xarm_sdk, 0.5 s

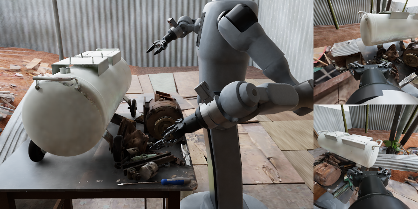R 304 -462 343, 76 30 -58, 37 -93 1, 102. L 302 446 191, 75 -34 -57, -40 -92 3, 102. Camera 327 1257 572, -4 -95 -30, -100 4 0
right.set_servo_cartesian([303.9, -462.2, 343.3, 179.5, -54.7, 22.4])
right.set_gripper_position(850)
left.set_servo_cartesian([301.6, 446.3, 190.6, 176.8, -55.5, -20.7])
left.set_gripper_position(850)

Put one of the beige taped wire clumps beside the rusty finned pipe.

left.set_servo_cartesian([306.2, 390.0, 211.2, 182.7, -54.9, -36.0])
left.set_gripper_position(267)
